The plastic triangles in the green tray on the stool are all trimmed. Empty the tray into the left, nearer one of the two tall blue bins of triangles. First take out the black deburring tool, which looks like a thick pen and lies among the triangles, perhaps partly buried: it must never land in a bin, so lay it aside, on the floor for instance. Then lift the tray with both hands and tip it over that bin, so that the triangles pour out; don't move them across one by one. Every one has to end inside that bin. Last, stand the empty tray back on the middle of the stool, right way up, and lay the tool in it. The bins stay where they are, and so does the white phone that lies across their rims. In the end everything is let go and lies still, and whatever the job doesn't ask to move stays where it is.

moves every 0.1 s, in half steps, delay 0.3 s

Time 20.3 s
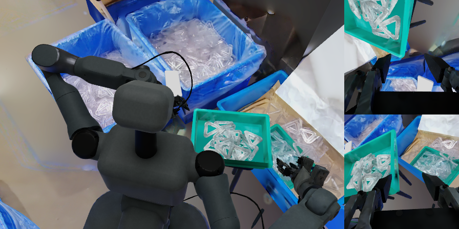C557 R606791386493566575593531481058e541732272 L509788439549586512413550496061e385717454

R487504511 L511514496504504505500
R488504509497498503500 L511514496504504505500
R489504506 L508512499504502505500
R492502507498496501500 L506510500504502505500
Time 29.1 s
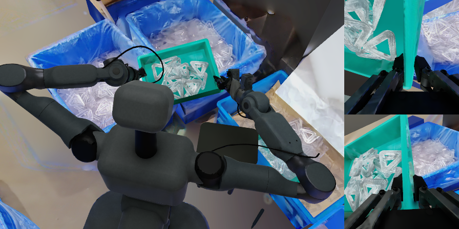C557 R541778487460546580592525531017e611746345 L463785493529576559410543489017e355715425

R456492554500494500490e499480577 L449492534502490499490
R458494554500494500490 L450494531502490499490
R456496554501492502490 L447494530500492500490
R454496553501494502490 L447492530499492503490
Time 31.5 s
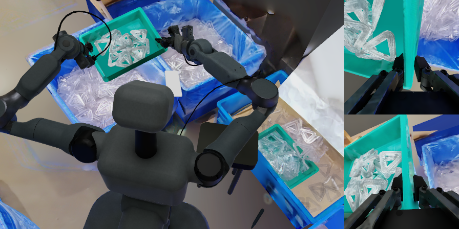C557 R473775544435543563576530558017e579740425 L396779524505577564416537461017e339743406

R440496539501496504490 L437482521503494503490
R442496538501496504490 L439482518503494503490
R441494537502496506490 L439480518506494504490
R440494535504496505490 L438478516506494504490
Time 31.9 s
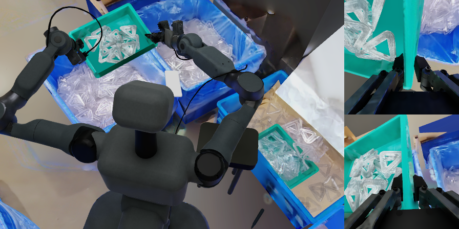C557 R462775550432541561573531561017e569741432 L386777527500577564417536457017e339745405

R440492535505496507490 L439478514506494504490
R444486523517496513490 L442468504519494512490
R448482509530498519490 L446458492532496518490
R467490491534500517490 L467470480538500516490
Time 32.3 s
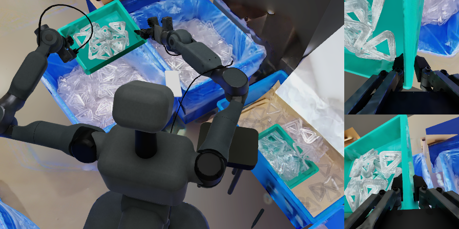C557 R447774557428537558569531565017e556744438 L371774531494575566418534454017e339751402

R483492483535502515490 L481480477539504513490
R496496478536508512490 L490490484538508510490
R500496477536512510490 L488494491536510510490e521582424
R505496473532514512490 L489490504536514510490e519556429
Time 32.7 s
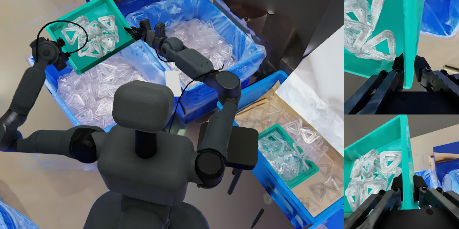C557 R438770556424515563565523573017e552750439 L363769529486557581415535461017e339765394

R507490472532516512490e503510497 L490482512534516511490
R510480471531518510490e498500501 L490476519532518507490
R510470469532520507490 L489468523532518507490
R509460467532520507490 L491462522532518505490e504506477
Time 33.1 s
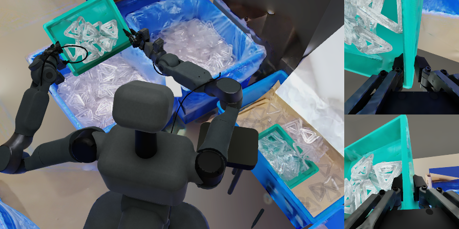C557 R438768551430491570570509571017e555757438 L361767529491532594409536479017e343782380

R510460464530518506490 L492460520534518505490e501500485
R510458458531516503490e495522498 L494458513533516503490
R509454454535516502490e497530497 L495460508533516503490
R509458450533516503490 L499458503536516500490
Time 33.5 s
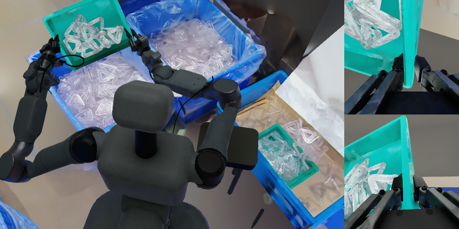C557 R441760544444467575581495558016e553758438 L362758534507504600406534505017e346787374

R509460448532516501490 L497460499537514497490
R509464448534512500490e495524498 L500466494537512497490
R507466450535512498490e494530496 L501468491537512497490
R509470454535510496490 L503474490537510495490e506512523
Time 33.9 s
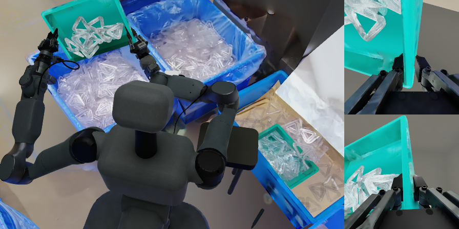C557 R443751536452449571587483546016e552761438 L364750534518482597407530523017e347789374

R510468458535510496490 L503476490538508493490e507514530
R506486476520506497490 L499488498520504497490
R506490481516506496490 L497492499518504496490
R507482472522506496490 L502484493524504495490
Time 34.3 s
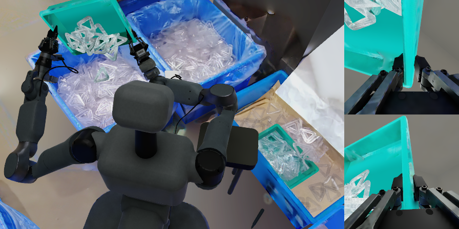C557 R446742524456430557590468530016e551765438 L367743531526452584412523540017e349794378

R506486476522506496490 L500488494523504494490
R504494488512504498490 L497492497514502497490
R503496490508502497490 L496494500510502498490
R503492486510502498490 L499488496512502498490
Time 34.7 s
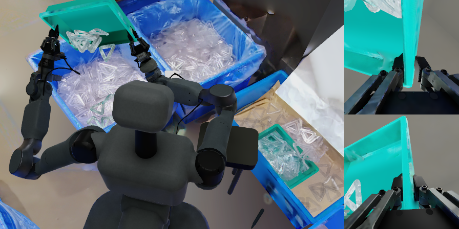C557 R447739519457423547590462521017e551766438 L368741530527440575414519547017e351797383

R503494486510504498490 L497490497511500496490
R502496489508504499490 L497492497509500497490e523528517
R500496489508502497490 L494492496510502498490e526530518
R501496491508502497490 L494490496510502498490
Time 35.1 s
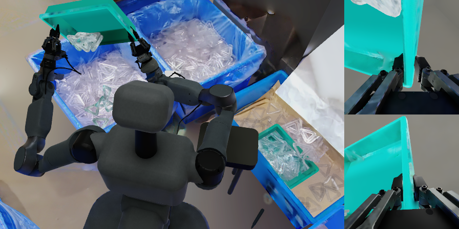C557 R448738517456421543590459517017e550766438 L369740529528434570415517550017e354801387

R501494491508502499490 L495492498508500497490
R501496491506502498490 L495494498508500497490
R500500496 L493496498e514516510
L493496498e512512504
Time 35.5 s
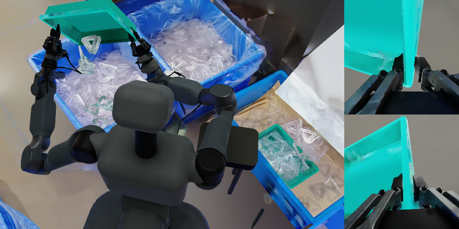C557 R448737515456419538590457513017e550766438 L370739529528430565416515552017e358805390

L491496499
L491494499
L491494499
L493496498
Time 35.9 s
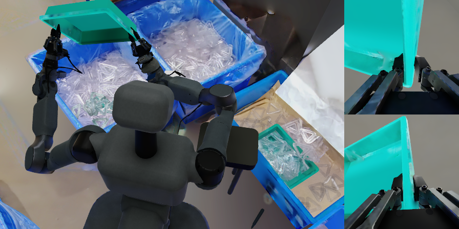C557 R448736515456419538589457512017e551766438 L370739529528429564416515553017e360807391

L493496498
L494498500
L494498500
L496498500
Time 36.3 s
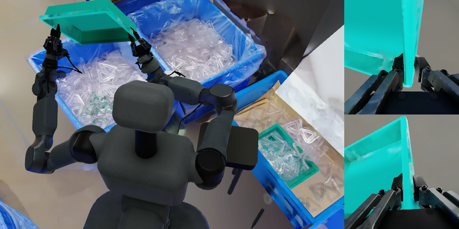C557 R448736514455419538589457512017e551764438 L370739528528428564416514553017e359806389

L496498500
L496498500
L496498500
L496498500
L496498500
L496498500
L496498500
L496498500
R494498517485496499490 L486506503482494498490
R486496533467492497490 L478516504467490497490
R485492533464490496490 L480514497463490497490
R486494533464490496490 L480514497463490497490
R488496536464492496490 L482512496464490496490
R489496538464492496490 L483512494464490496490
R489498540464490496490 L485510493464488496490e478462459
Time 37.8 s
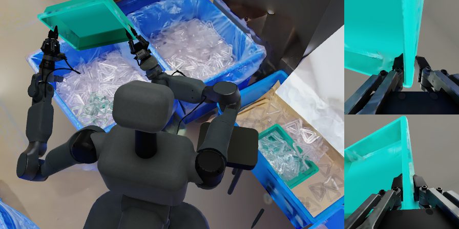C557 R444736522450432554587460529017e555759438 L365744530521448583414530541017e355801379

R492500543464490496490 L489508493465488498490e478462468
R496504546464490496490e521490492 L494510496463488499490
R496508548464488496490e519496493 L496510495463488499490
R504514552463488499490 L502508495466488500490
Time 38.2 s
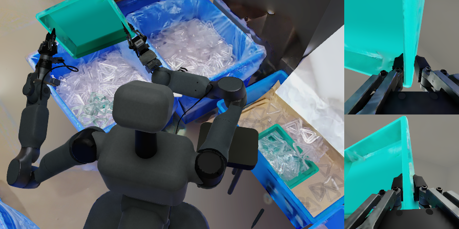C557 R441737529445449566583467544017e558752437 L362747530514469594413541526017e351795372

R505516554465490498490 L504508494466488500490
R511520553466490495490 L513508495466488500490
R519524553466490495490 L519510495466488500490
R531530548464490496490 L535512496466488500490
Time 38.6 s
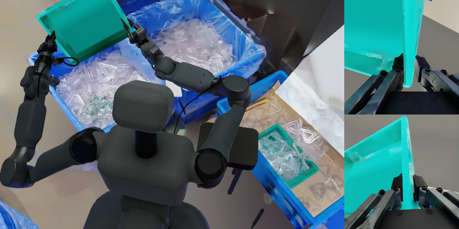C557 R439741540436473572577482562017e561749436 L361752530504501600412548503017e347788372

R538536546464492496490 L541512496466490500490e469432556
R552538536466494495490 L554514495466494500490e471422560
R561540527469496497490 L560518495468496499490
R551528517478498498490 L547512495479498501490
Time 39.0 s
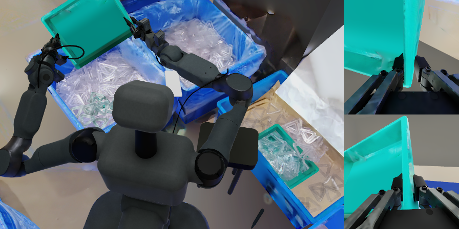C557 R443748548429495570571498571017e563747435 L366757529495528596415548481017e342779381

R551526507482500496490 L547512494484500502490
R561530497480502497490 L556522490478500499490
R570532493480502497490 L562520490478500499490
R566528488482502498490 L559520487481502501490
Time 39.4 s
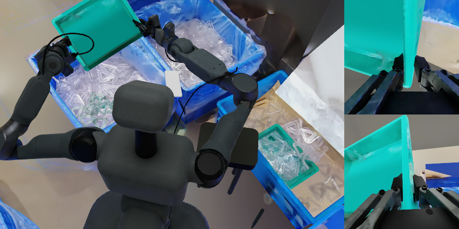C557 R452756551427510568569511572017e568745432 L377760527494546589416545470017e338765391

R566526482485502499490 L557520486484502502490
R566526478487504499490 L556520484485504501490
R565524474489504498490e544488464 L555520482488504502490
R564524470489504498490 L553522483488504502490
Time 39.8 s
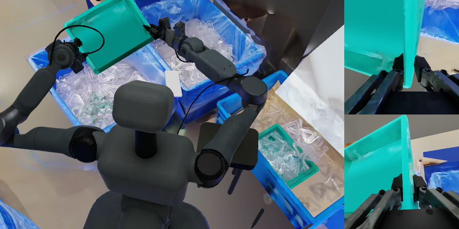C557 R464761549428519567570519569017e575744428 L388764525495557582416543465017e338755399

R566524470489504498490 L554522480488506502490
R562522466490506497490 L550522479490506502490
R562522465490506497490 L550522479490506502490
R562522465491506499490 L550522479491506503490
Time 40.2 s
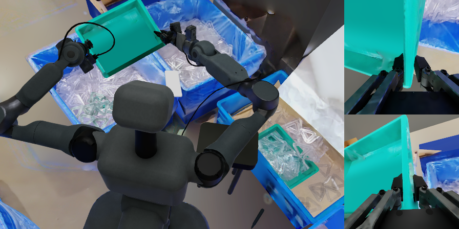C557 R477766544430526567572525565017e584743421 L400767521498564577416540464017e339746405

R561520463493506498490 L549520478492506503490
R559522459493506498490 L549522476492506503490
R559520459493506498490 L549522476492506503490
R559520457494506500490 L547520476492506503490
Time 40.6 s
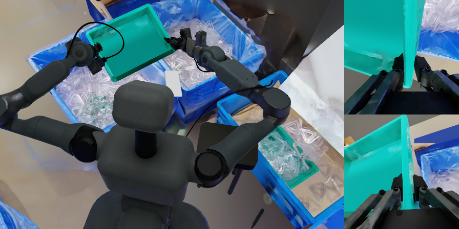C557 R489770536433531568574528561017e593742412 L412770517502569572414538465017e341739409

R557518458496508500490 L546520475492506503490
R556518456496508500490 L546518475494506502490
R556518456494506500490 L546518475495508504490
R556518454494506500490 L546518475495508504490
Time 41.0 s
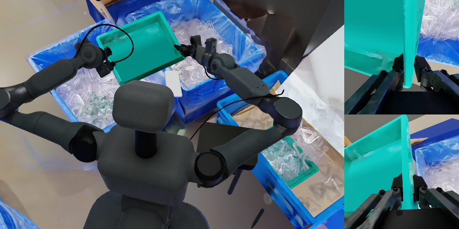C557 R502774527437535569577531555017e601742399 L424773512505573568413536467017e344732415

R556516454496508500490 L546518475494508502490
R555516452496508500490 L545518473494508502490
R555516452496508500490 L545516471496508501490e520456514
R555516452496508500490 L545516471497508503490e524452513
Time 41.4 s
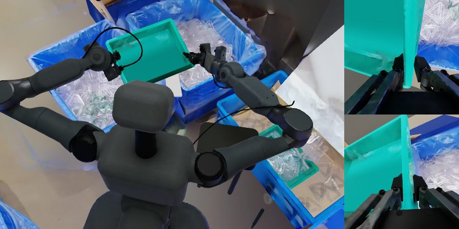C557 R513778517440537571580533550017e607743387 L434776506508576565411534471017e347726419

R552516451496508500490 L543514471497508503490
R552516451496508500490 L545516471497508503490
R552514451498508501490 L545516471497508503490
R552514449498508501490 L544516469495508504490
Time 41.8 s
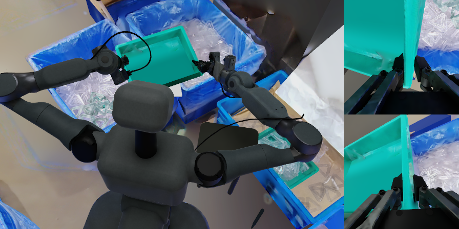C557 R523780507444539573582535544017e611744373 L444778500511577562409534474017e351719422

R551514447496508500490 L541516468495508504490e531460516
R549516448496506500490 L542516470497508503490e533460514
R547514449498506501490 L542514470497508503490
R548514446496508501490 L541516468497508503490
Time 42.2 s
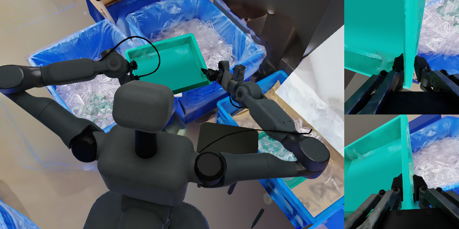C557 R534783497448541575585537539017e612745358 L454780494514579559408532478017e357712427

R548516446496508500490 L541516468496508501490
R546514447497508499490 L541518468496508501490
R548514444497508499490 L541516468497508503490
R545516443496508501490 L541516468497510503490
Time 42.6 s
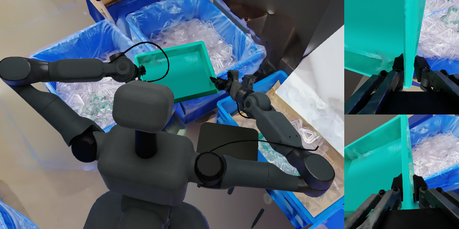C557 R542785487451542576586538534017e611746345 L463782489516580557407531482017e363706430

R545516443496508501490 L541516468496510501490
R545516443496508500490 L541518466496508501490e538476516
R545516443496510500490 L541518466496508501490e540476517
R543514444496510500490 L540516468497510503490
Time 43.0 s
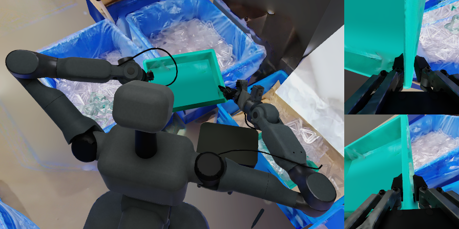C557 R551787476455543578588539529017e608747329 L472784482519582554406530487017e370702435

R543514442496508500490 L541516466496510501490
R543512444496508500490 L541516466496508501490
R543512442496508500490 L541518466496508501490
R544510441497508499490 L541518466496510501490
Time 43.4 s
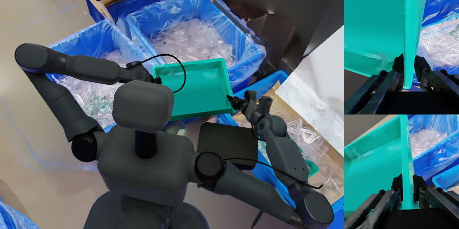C557 R561790463461546580589540521017e600747312 L482787474522583550405530493017e380697439

R543510442496508500490 L541518466496510501490
R542510440496510500490 L541518466496508500490
R542510440495510498490 L540518464496508500490
R540510441495508498490 L538518465496508500490
